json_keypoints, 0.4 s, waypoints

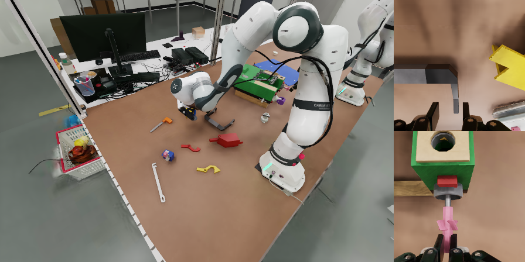R 255 -70 96, 38 8 -92, 23 -97 1, 12. L 481 568 74, 5 -65 -76, 100 8 0, 32. Camera -50 1170 752, 47 -48 -74, -66 -75 7
{"right": {"points": [209.5, -79.8, 206.6, 251.3, -54.6, 95.8, 258.5, -85.5, 96.0]}, "left": {"points": [475.9, 646.2, 164.9, 507.3, 570.4, 73.5, 455.5, 566.5, 73.7]}}

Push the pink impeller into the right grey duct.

{"right": {"points": [219.0, -77.3, 205.4, 261.3, -57.6, 94.3, 265.8, -77.1, 94.4]}, "left": {"points": [476.1, 646.3, 164.9, 507.6, 570.5, 73.6, 455.6, 566.6, 73.8]}}
